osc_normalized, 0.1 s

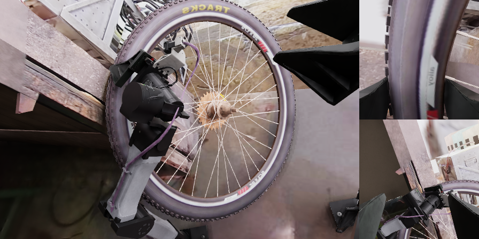R 146 -219 705, 51 65 57, 86 -39 -33, 87. L 363 147 554, 89 45 7, 11 -8 -99, 65. Camera -70 -179 968, 48 37 -80, -12 -87 -47

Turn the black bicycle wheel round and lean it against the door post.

[-0.001, 0.002, -0.001, -0.006, -0.004, -0.004, -1.00, -0.015, 0.048, -0.019, -0.017, 0.006, 0.032, 0.42]
